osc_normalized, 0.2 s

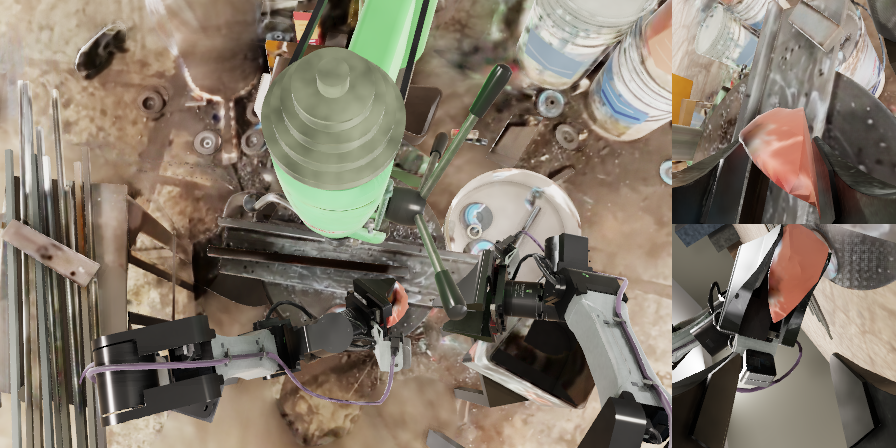R 247 -125 127, -13 90 -42, -31 -44 -84, 73. L 256 -38 62, 60 -74 -32, -72 -31 -62, 49. Camera 119 24 965, 25 8 -96, 29 -96 0

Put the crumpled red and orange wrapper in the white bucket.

[-0.003, 0.002, 0.011, 0.005, 0.007, -0.006, -0.67, 0.000, 0.000, 0.000, 0.000, 0.000, 0.000, 0.84]
